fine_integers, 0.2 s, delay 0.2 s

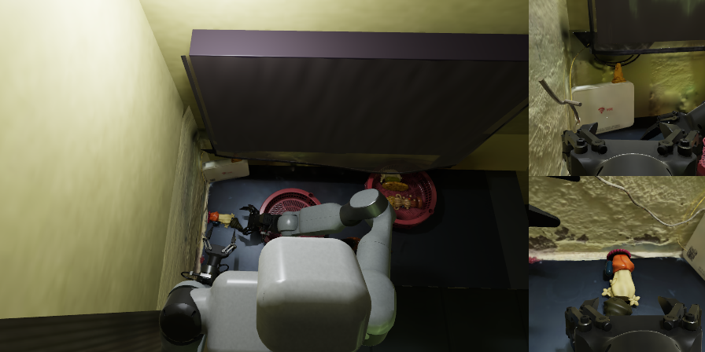R 371 163 79, 20 72 -66, 98 -15 14, 87. L 298 208 204, 95 -16 -26, -16 -99 -1, 89. Camera 18 21 1540, 36 2 -93, 3 -100 -1
37093,16315,7923,-18639,-17074,-9695,8659,29843,20826,20439,24106,-2071,18552,8940

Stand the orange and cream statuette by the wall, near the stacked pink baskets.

36644,16855,7034,-18414,-17401,-9541,8748,29843,20826,20440,24105,-2071,18553,8940
